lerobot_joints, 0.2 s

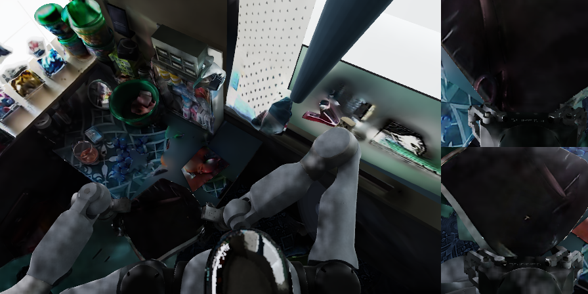R joints -152 -80 87 126 106 -22 35, 217 139 90, 9 51 -86, 99 -16 1, 102. L joints 144 -20 -90 -124 5 21 77, 231 410 87, 1 -9 -100, -100 -3 0, 100. Camera -3 34 1269, 42 1 -91, 0 -100 -1
{"right_j1.pos": -152.1, "right_j2.pos": -80.0, "right_j3.pos": 86.5, "right_j4.pos": 126.3, "right_j5.pos": 106.3, "right_j6.pos": -21.9, "right_j7.pos": 34.8, "right_grip.pos": 100, "left_j1.pos": 144.4, "left_j2.pos": -19.8, "left_j3.pos": -89.9, "left_j4.pos": -124.4, "left_j5.pos": 5.5, "left_j6.pos": 20.6, "left_j7.pos": 76.7, "left_grip.pos": 98}

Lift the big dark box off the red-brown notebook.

{"right_j1.pos": -152.3, "right_j2.pos": -79.0, "right_j3.pos": 85.6, "right_j4.pos": 127.1, "right_j5.pos": 104.6, "right_j6.pos": -21.0, "right_j7.pos": 34.0, "right_grip.pos": 100, "left_j1.pos": 144.4, "left_j2.pos": -20.1, "left_j3.pos": -90.3, "left_j4.pos": -123.8, "left_j5.pos": 4.4, "left_j6.pos": 18.9, "left_j7.pos": 76.9, "left_grip.pos": 100}
